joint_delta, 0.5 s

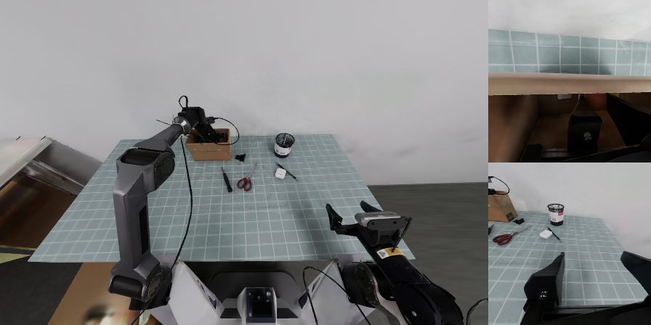R joints -2 1 1 8 25 -12, 175 -287 125, 93 1 -37, 5 -100 8, 100. L joints -9 131 -116 -5 62 -10, 520 185 59, 25 -13 -96, 1 -99 14, 35. Camera 19 30 564, 61 1 -79, 0 -100 -2

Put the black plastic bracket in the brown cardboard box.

L500505498504498505511
